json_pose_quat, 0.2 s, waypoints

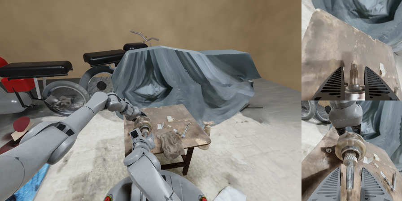R 404 51 62, 85 -7 -52, 21 -87 45, 61. L 593 95 55, 53 -40 -75, 20 -80 56, 61. Base. Camera -127 26 628, 87 0 -50, 1 -100 0
{"right": {"position": [0.404, 0.051, 0.062], "rotation": [0.152, 0.847, 0.206, 0.466], "gripper": 0.061}, "left": {"position": [0.593, 0.095, 0.055], "rotation": [0.261, 0.919, 0.174, 0.238], "gripper": 0.061}, "base": [0.000, 0.000, 0.000]}

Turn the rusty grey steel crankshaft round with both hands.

{"right": {"position": [0.405, 0.050, 0.062], "rotation": [0.152, 0.845, 0.206, 0.470], "gripper": 0.062}, "left": {"position": [0.596, 0.093, 0.055], "rotation": [0.260, 0.920, 0.173, 0.238], "gripper": 0.063}, "base": [0.000, 0.000, 0.001]}
